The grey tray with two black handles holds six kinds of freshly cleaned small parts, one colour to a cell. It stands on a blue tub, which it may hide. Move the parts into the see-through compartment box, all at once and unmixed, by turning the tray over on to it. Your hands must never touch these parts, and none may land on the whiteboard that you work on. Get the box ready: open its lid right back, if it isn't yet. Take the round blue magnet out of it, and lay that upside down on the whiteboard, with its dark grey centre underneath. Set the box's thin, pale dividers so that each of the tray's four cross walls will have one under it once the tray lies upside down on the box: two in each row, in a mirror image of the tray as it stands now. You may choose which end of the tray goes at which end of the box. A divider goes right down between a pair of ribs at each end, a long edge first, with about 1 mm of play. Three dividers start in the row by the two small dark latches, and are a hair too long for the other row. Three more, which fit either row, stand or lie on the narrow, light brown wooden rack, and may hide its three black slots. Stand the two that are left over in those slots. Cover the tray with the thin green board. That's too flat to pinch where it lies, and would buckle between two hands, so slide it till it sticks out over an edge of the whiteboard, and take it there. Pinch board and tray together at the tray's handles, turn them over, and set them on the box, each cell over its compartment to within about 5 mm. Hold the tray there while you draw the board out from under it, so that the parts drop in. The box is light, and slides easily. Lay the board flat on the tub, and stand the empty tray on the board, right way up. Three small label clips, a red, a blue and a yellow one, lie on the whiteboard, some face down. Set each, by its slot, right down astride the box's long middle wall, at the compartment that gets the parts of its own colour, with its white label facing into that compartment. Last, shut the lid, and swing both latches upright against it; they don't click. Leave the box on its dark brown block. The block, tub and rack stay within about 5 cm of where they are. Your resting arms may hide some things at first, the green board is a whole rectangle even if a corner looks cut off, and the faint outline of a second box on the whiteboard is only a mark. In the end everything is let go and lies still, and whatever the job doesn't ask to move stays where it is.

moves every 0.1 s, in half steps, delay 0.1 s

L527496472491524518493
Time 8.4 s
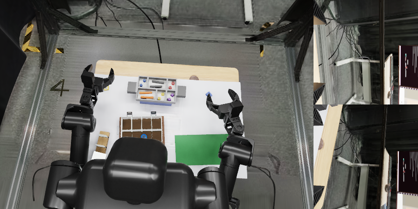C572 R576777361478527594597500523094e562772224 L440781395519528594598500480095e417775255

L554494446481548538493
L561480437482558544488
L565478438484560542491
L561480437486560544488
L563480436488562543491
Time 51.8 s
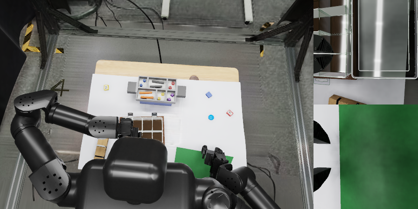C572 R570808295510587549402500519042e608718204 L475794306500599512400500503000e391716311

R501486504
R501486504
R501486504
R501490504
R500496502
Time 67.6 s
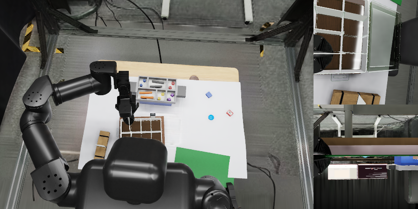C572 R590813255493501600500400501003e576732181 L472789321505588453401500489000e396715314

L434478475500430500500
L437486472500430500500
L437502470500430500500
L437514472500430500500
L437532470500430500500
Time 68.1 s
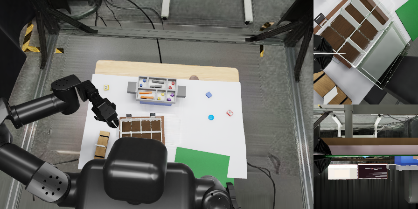C572 R590813255493500600500400500003e576732181 L456786317532588466428500431000e369709290

L436546468500430500500
L443550469498438500500
L450548473498446500500
Re489506498 L465536480498462498500
Re489506498 L476526484498476498500
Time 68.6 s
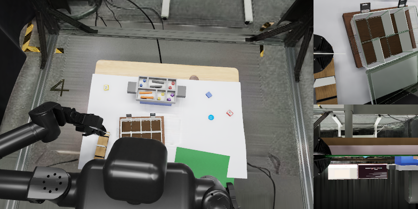C572 R590813255493500600500400500003e576732181 L441797311546588489476500403000e357708264

L491512494500488500500
L497504495
hold
hold
hold
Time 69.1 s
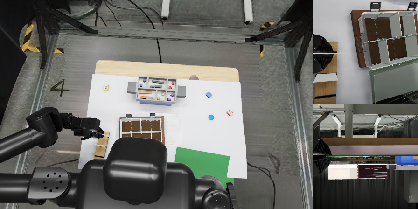C572 R590813255493500600500400500003e575732180 L440799310547588492484500401000e356707260

R500492500
R500486500
R500480498
R500478500
R500454500
R498430502
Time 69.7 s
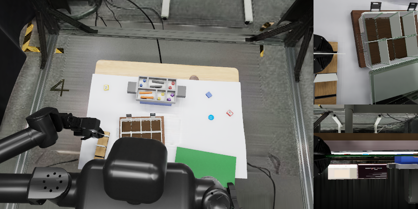C572 R590809255493501600500400501003e575728179 L439799310547588492484500401000e356707260

R489422517
R482422532
R472424553502496500498
R465426566
R458434576
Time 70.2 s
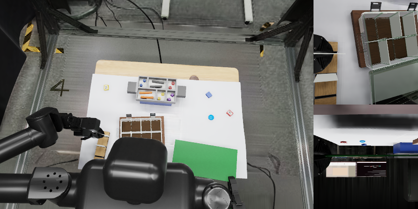C572 R586792263492502600499400502003e573715173 L439799310547588492484500401000e356707260

R457446578504498501498
R454462585504496501498
R453474591
R450484594504496501498
R448488594504496501498
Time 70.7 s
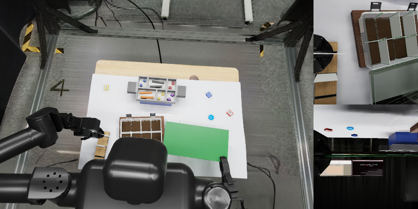C572 R576784284490502599499400502003e571716173 L439799310547588492484500401000e356707260

R448492596
R447490599505496503498e514566528
R446490597505496503498e515568536 L498508500
R444490597504496501498 L498518500
R444492595502496502498 L498518500
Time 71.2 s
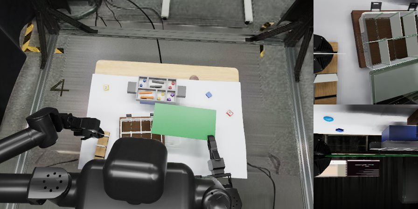C572 R564784308488502599499400502003e572732179 L439800310547588493484500401000e356707260

R446490597505496503498 L500512498
R448488596505496503498 L500508500
R448492596502496502498 L500508500
R448494596 L500508502
R448494596504496501498 L500510502
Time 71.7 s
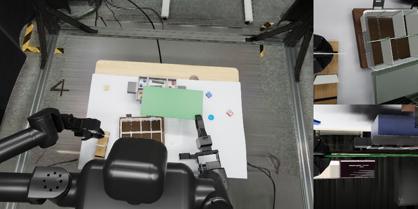C572 R551784333485502599499400502003e571751193 L439802310547588493484500401000e357708261

R454492585 L498510500
R460492573 L498508500
R470494551502498502498e504528550 L500506500
R480496535e513516536
R489498517
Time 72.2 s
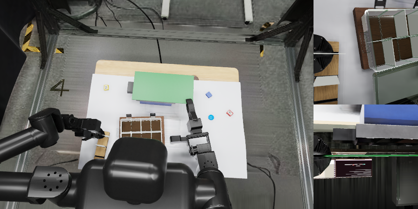C572 R542783351484501599500400501003e568764208 L439804310547588493484500401000e357708262

R493498504
hold
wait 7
R500520500 L500510500
R500542500 L500520500
R500546500 L498514500500502502514
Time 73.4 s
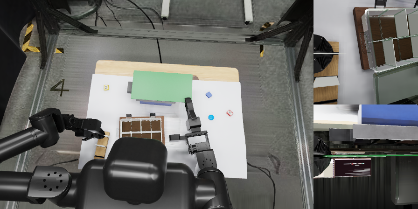C572 R541786352483500599500400500003e569764210 L439805310547588493484500401000e357708262

R498534500 L498504500500502502514
R498516500500500500540 L498468498498500500511
R498506500500500500540e513498505 L500432498498500500505
R498502502500498500540e515498505 L509430527517504492507
R498502500498498500525 L515446546532510485507
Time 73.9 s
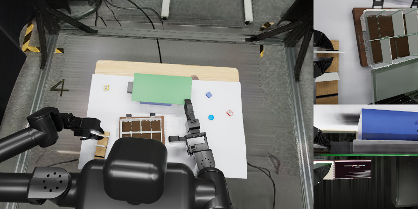C572 R541791352483500599500400500033e571765212 L439799310547588492482501402013e356707260

R498512509498480500513 L517470564546514476515
R495522515500462500506 L523486581557518470513
R506518529501454496500 L519500576557518470519
R500510533499452496500 L519504576557520470514
R499502537499452496500 L519508576557520470519
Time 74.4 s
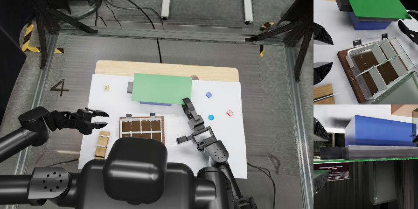C572 R538794354456500590501400500051e584762224 L447791329568569523475552418034e357708259

R495506536500450498500 L518510578558520472514
R497506537500450498500 L518516578556520472514
R500506541500452498500 L518518580558520472508
R500502539502458498500 L518522580558520472505e560572594
R501502535499464496500 L519522582558520472500e578584590
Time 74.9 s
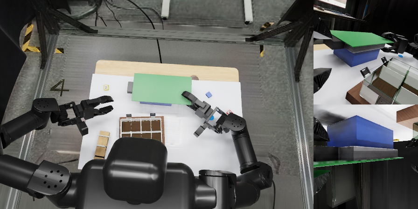C572 R536794361420499560501400499051e594756256 L453792350589528535484592465053e365718281

R499502527498474498500 L528520578548514474500
R500500522500484498500 L537518570541512479500
R498504511500492498500 L549512549525506491500
R499502506 L556508534506500499500
R500504500 L542500518
